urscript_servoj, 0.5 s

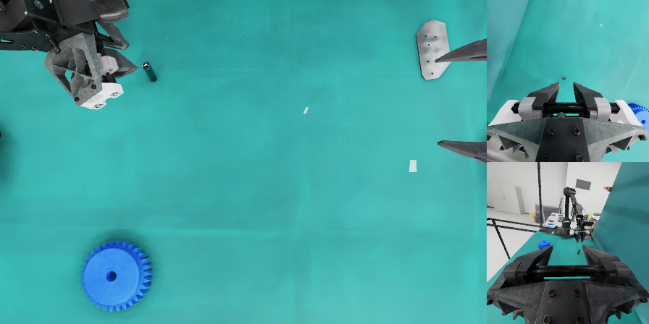R joints 0 -55 68 3 -13 -13, 0 -182 298, 0 100 -3, 98 1 18, 70. L joints 22 -16 48 -1 27 2, 124 165 120, 19 -47 -86, -93 -37 0, 31. Camera -133 2 686, 20 1 -98, 0 -100 -1
servoj([0.0064, -0.9528, 1.1791, 0.0487, -0.2227, -0.2201]) # right
rq_move(0) # right
servoj([0.3864, -0.2860, 0.8435, -0.0253, 0.4790, 0.0293]) # left
rq_move(144) # left

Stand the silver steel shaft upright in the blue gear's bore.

servoj([0.4268, -0.1509, 0.7325, -0.0161, 0.5853, 0.0199]) # left
rq_move(147) # left
